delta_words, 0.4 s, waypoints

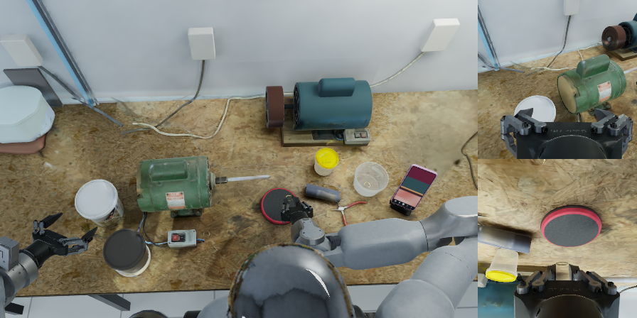R 135 1114 464, -10 65 75, -99 0 -13, 21. L -420 930 332, 28 60 75, 93 1 -36, 102. Camera 1210, -2 88 48, 100 2 0

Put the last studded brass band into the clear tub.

R right 117 up 20 away 68 tipnear 13 cw 21 tipleft 1 close 3
